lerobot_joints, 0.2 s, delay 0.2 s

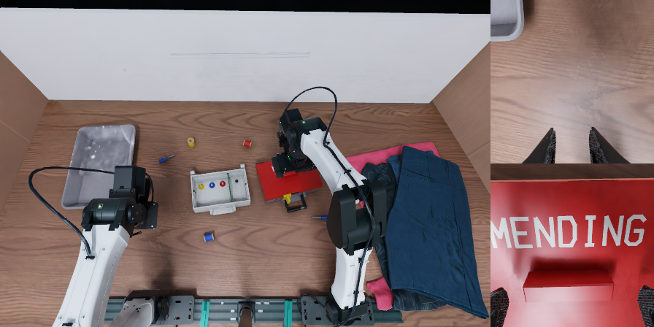R joints 16 124 105 -70 1 1, 404 -143 92, 1 -1 -100, 25 -97 2, 83. L joints 1 68 56 -63 -13 2, 232 296 172, 24 23 -94, 6 -97 -23, 21. Camera 41 18 876, 45 -1 -89, 0 -100 1
{"right_j1.pos": 15.8, "right_j2.pos": 124.3, "right_j3.pos": 104.7, "right_j4.pos": -70.4, "right_j5.pos": 0.8, "right_j6.pos": 0.9, "right_grip.pos": 91, "left_j1.pos": 0.5, "left_j2.pos": 68.3, "left_j3.pos": 56.2, "left_j4.pos": -63.4, "left_j5.pos": -12.8, "left_j6.pos": 2.0, "left_grip.pos": 23}

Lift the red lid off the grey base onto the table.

{"right_j1.pos": 15.8, "right_j2.pos": 125.3, "right_j3.pos": 103.6, "right_j4.pos": -69.0, "right_j5.pos": -0.1, "right_j6.pos": 1.0, "right_grip.pos": 92, "left_j1.pos": 0.5, "left_j2.pos": 68.3, "left_j3.pos": 56.1, "left_j4.pos": -63.4, "left_j5.pos": -12.8, "left_j6.pos": 2.0, "left_grip.pos": 23}
